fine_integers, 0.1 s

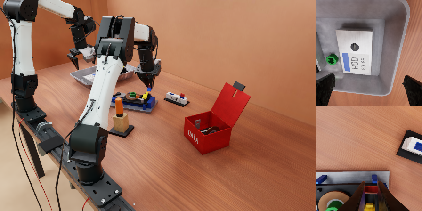R 454 15 83, 22 9 -97, 45 -89 2, 17. L 334 366 118, 9 4 -99, -100 0 -9, 86. Camera -183 -695 521, 60 62 -50, 72 -70 0
45367,1529,8323,-29944,-7188,-3758,1707,33359,36620,11790,-21545,21499,-538,8614

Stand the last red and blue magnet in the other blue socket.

47377,-955,11181,-29598,-5345,-7155,0,33339,36612,11783,-21557,21497,-527,8686
